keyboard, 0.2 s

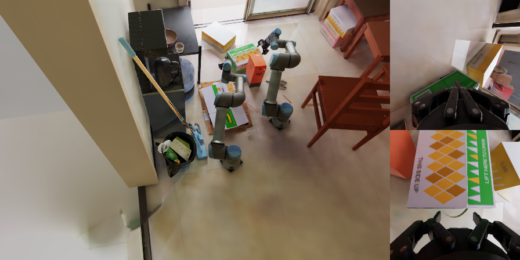R 656 2175 2013, -34 93 12, -40 -26 88, 87. L 331 2166 1868, 12 65 75, -29 -70 66, 0. Camera 2271, 0 89 46, 100 0 0

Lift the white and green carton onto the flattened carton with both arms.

R> a4 L> d8 f9 w3
